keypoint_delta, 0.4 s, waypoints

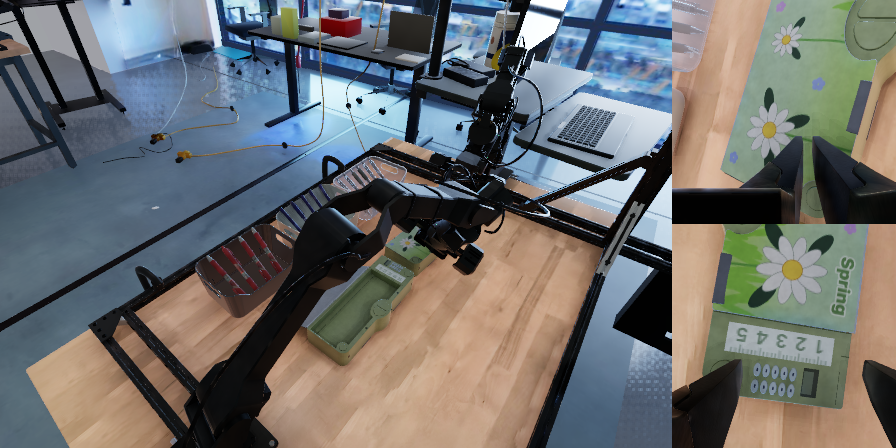R 305 547 766, -33 90 -28, -80 -11 59, 59. L 199 546 594, -11 76 64, 81 44 -39, 4. Camera 629, 0 64 77, 100 0 0

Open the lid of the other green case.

R509508505491482469498500493 L526517485505481521507491509
